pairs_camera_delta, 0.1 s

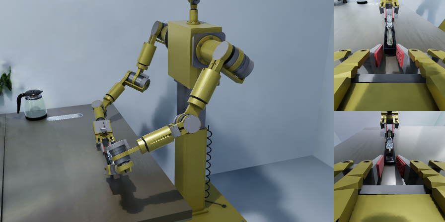R -302 201 1942, 27 68 -68, -96 10 -28, 28. L -239 270 1742, -25 19 95, 96 -10 27, 29. Base. Camera 872, 0 -94 -34

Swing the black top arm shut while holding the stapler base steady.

R: position x=+0 y=+0 z=+0 rotation rx=+0.1 ry=-0.1 rz=+0.0 grip=-12 | L: position x=+1 y=+1 z=+1 rotation rx=+0.1 ry=+0.0 rz=-0.2 grip=-1 | base forward=+0 left=+0 turn_left=+0.0
